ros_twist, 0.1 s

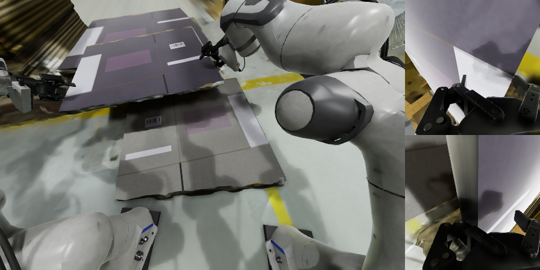R 819 78 239, 22 71 -66, -24 70 67, 88. L 547 746 238, 62 -37 -69, -30 71 -64, 87. Camera 125 10 605, 49 9 -86, 10 -99 -5

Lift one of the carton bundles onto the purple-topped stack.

right_twist: {linear: {x: 0.001, y: 0.001, z: 0.004}, angular: {x: 0.00, y: 0.00, z: 0.00}}
right_gripper: {position: 0.088}
left_twist: {linear: {x: 0.004, y: 0.004, z: -0.002}, angular: {x: 0.00, y: 0.00, z: 0.00}}
left_gripper: {position: 0.087}
